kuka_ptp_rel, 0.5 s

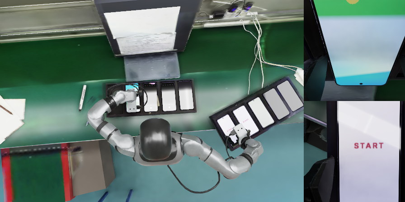R joints 62 -62 -29 20 41 -16 60, 27 -406 65, 43 21 -88, 45 -90 0, 79. L joints -80 62 -84 -10 35 -27 -61, 276 117 41, 23 1 -97, 1 100 1, 76. Camera 40 26 1257, 15 -1 -99, -7 -100 0

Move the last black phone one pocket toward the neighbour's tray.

R: GRIP(79.8)
L: PTP_REL {A1 1.12, A2 -0.20, A3 -0.38, A4 -0.23, A5 1.31, A6 0.92, A7 0.71}
L: GRIP(62.1)
